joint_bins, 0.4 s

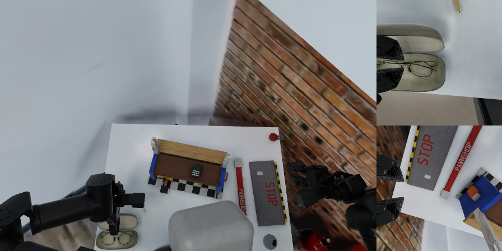R joints 48 -61 -48 -131 11 -10 66, 352 -353 229, 41 30 -86, 80 35 49, 27. L joints -69 75 -107 -134 11 62 -68, 144 313 48, -50 -1 -87, -86 -4 50, 11. Camera 75 47 1248, 41 -1 -91, 1 -100 2

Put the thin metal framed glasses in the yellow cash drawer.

128 128 128 128 128 128 128 75 128 128 128 128 128 128 128 19
